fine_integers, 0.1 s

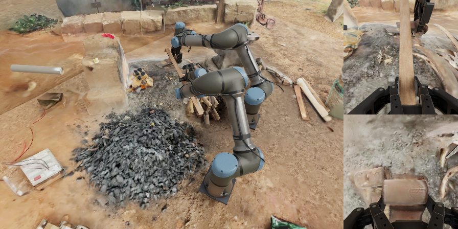R 728 -572 272, 4 6 -100, -85 53 -1, 82. L 550 -361 271, 63 -45 -63, -58 -81 0, 36. Camera -45 898 1289, 34 -61 -71, -87 -49 0
72766,-57172,27215,-14908,26887,446,8157,54992,-36051,27059,24991,-8059,11844,3602

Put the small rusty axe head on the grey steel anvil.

72850,-58811,26968,-14914,26912,476,4181,54994,-36057,27081,25003,-8073,11833,1
